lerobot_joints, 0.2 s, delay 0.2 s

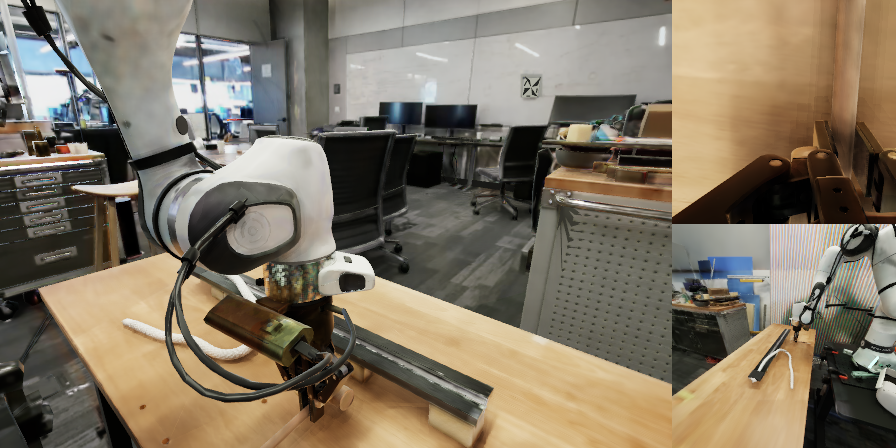R joints -18 30 -3 -135 -15 166 -7, 463 -180 34, -2 -10 -99, -2 99 -10, 11. Camera 200 -453 410, 72 63 -31, 66 -75 0
{"j1.pos": -18.0, "j2.pos": 30.3, "j3.pos": -2.7, "j4.pos": -134.8, "j5.pos": -15.0, "j6.pos": 165.9, "j7.pos": -6.6, "grip.pos": 14}

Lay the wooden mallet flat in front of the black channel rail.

{"j1.pos": -16.1, "j2.pos": 32.1, "j3.pos": -5.0, "j4.pos": -134.1, "j5.pos": -16.5, "j6.pos": 168.1, "j7.pos": -5.4, "grip.pos": 0}
